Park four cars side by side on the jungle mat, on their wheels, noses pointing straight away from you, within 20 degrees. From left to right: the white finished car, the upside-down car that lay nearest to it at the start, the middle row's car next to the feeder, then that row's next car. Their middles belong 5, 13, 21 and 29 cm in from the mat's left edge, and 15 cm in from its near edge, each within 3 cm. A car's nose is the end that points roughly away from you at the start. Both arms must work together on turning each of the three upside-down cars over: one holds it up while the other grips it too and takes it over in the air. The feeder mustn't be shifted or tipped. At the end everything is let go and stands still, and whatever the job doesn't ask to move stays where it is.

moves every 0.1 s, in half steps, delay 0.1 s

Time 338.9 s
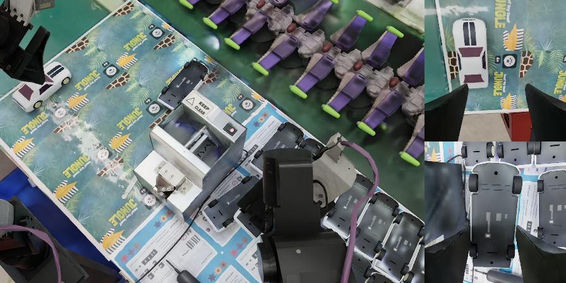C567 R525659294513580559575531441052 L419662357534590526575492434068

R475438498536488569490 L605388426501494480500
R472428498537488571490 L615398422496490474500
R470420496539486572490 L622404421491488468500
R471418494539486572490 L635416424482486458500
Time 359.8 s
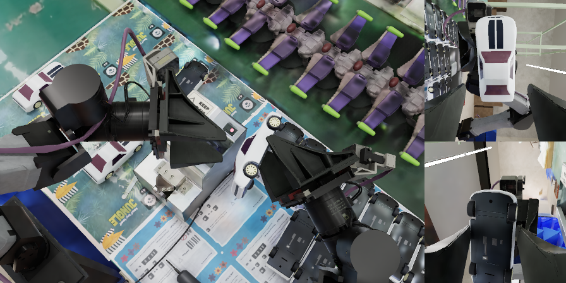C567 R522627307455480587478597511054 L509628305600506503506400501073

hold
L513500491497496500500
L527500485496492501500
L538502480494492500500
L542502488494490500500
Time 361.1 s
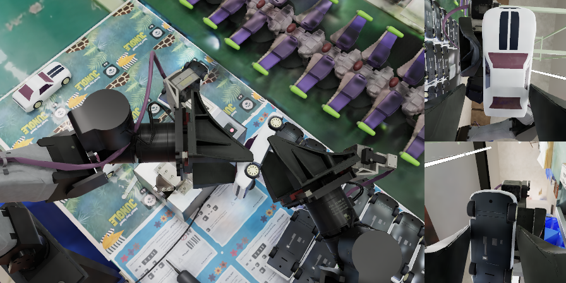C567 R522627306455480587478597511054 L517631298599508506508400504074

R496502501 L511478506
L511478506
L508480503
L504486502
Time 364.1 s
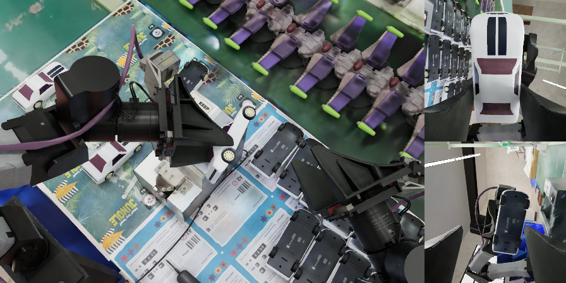C567 R537627301458490590499599511074 L506633308595530510530405501052

R496510456526494404500 L418472521541524520490
R504516462527496406500 L418476521542526522490
R508512467530498403500 L417478524545526522490
R506504471534496402500 L417482529546528523490
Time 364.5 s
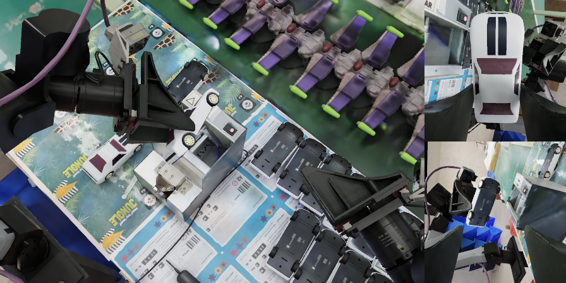C567 R536629295454503589534593514074 L493632313589545509546412490052

R505496475539496398500 L418492536545528525490
R506492482548496393500 L412502544546528529490
R508490491555496389500 L406506550549528532490
R502494496559494391500 L396510558553530537490
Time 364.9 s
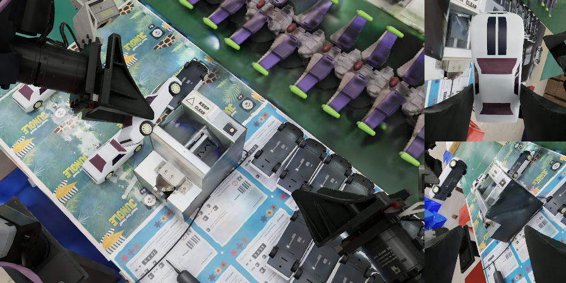C567 R535629290455512589572564528074 L478632318579561510561425475052

R498508494559492394500 L385518565555528545490
R496522495561490400483 L377532569556528552490
R495522497564486403483 L372542568555528558490
R489522499565484407490 L375568560551526559490
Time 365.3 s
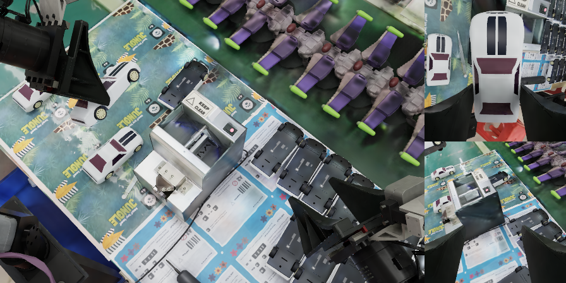C567 R533627289456504590590508544062 L459634328564575518573449454052

R483520499565480410500 L377588550545524561490
R482522500565476413500 L409628526534520555490
R480534501562472415500 L432656498525516547490
R474546504560468419500 L455660481514510535490
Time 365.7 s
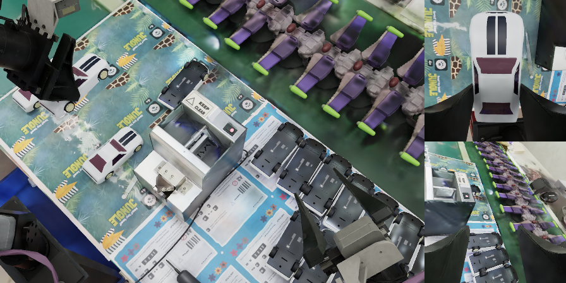C567 R532625288448491585577450541057 L443649338543583535577486437052

R471548504560466419500 L468654478506508529490
R469546503561462421500 L480632480500506518490
R467538502564460421500 L486612481496504511490
R470524505568458426500 L493590482494502505490
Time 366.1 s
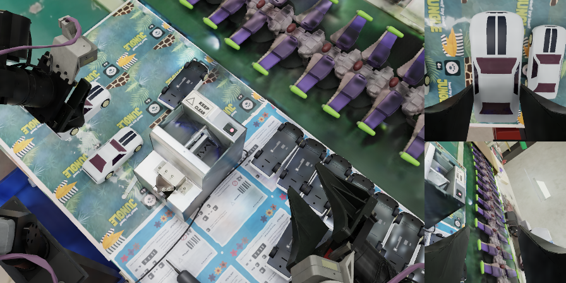C567 R527630289431489571543414528057 L438671338533585541575502434052

R475510505574458426500 L496580480490502503490
R480508504563462438500 L499570477489502502490
R484510500552468450500 L499562477489502502490
R489510499540476463500 L499552477490502501490
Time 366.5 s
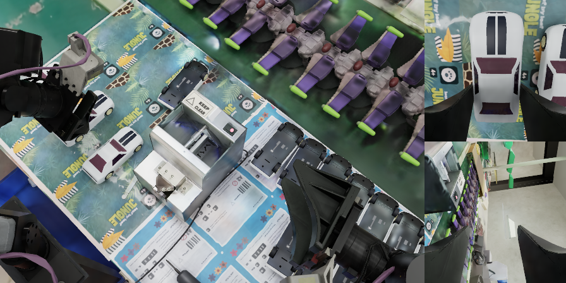C567 R524632291416495554508400503057 L438680339532585542575505434052

R493510498532480473500 L499548477490502501490
R499510498523486483500 L499540474490502501490
R502510499515492490500 L499532474490502501490
R506516500506494495500 L500528476490502501490
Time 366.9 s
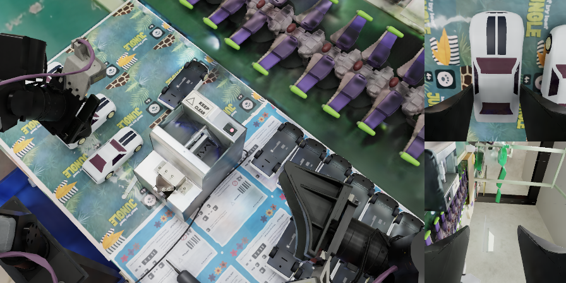C567 R523632291411499546495401488057 L438683339531585542575505434052

R507516502 L499526477492502499490
R508516503 L499526477492500499490
R508516503 L499526477492500499490
R505516503 L500520482492500499490
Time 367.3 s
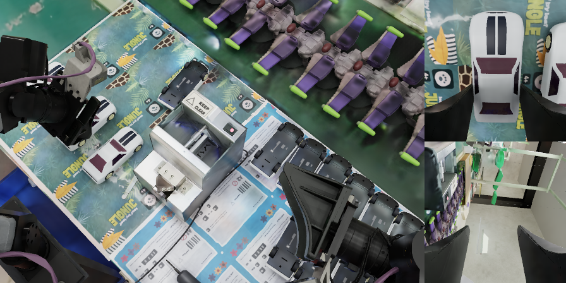C567 R523633291411499545493401485057 L437685337531586540575504434052

R501510502 L501510489
R500504500 L502506493
L502504496
hold
